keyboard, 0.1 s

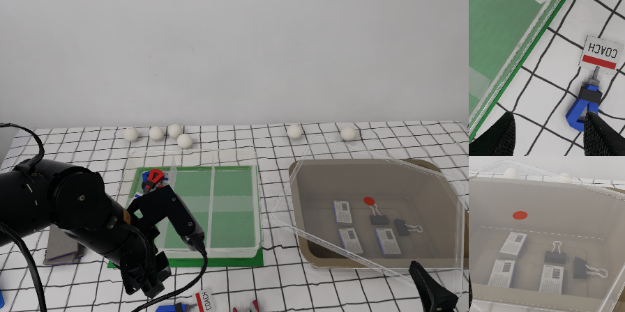R 293 401 163, -10 33 94, 99 -3 12, 100. L -133 440 190, 19 98 9, 57 -3 -82, 40. Camera 546, -2 73 69, 100 3 0

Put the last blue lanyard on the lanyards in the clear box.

L> d3 f3 s9 e2
